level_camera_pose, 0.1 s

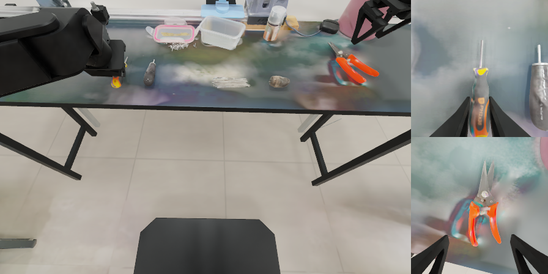R 419 273 450, -3 100 8, 94 0 35, 77. L -223 337 377, -1 91 41, 100 0 2, 24. Base. Camera 363, 1 87 49, 100 -2 0
R605568363497600508594500535077 L444584344499591541600500502024 B500500500

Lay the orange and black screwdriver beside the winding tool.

R605568363497600508594500535078 L445585344500591542600500500000
